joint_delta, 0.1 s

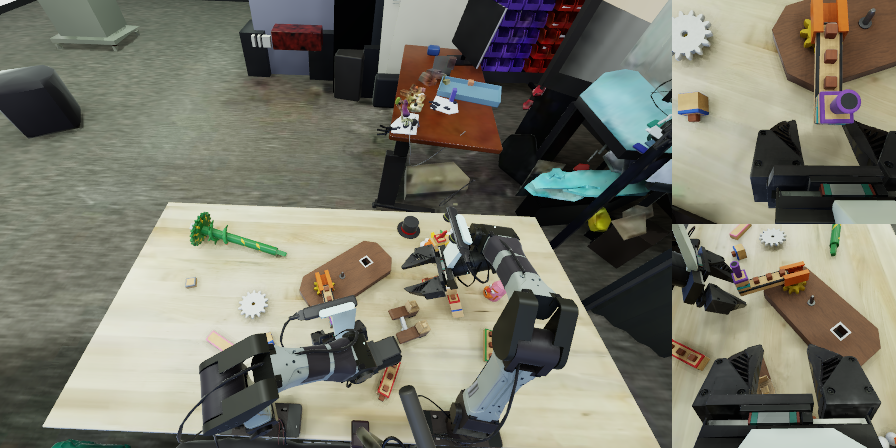R joints -7 107 89 -84 -59 -105, 331 -123 164, -1 87 -50, 100 1 0, 58. L joints -68 89 49 -50 -46 -85, 216 75 59, 66 27 -70, 33 -94 -5, 59. Camera -58 76 865, 63 1 -78, 4 -100 2

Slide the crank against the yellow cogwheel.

R500500500500500500499 L504507511532453494501
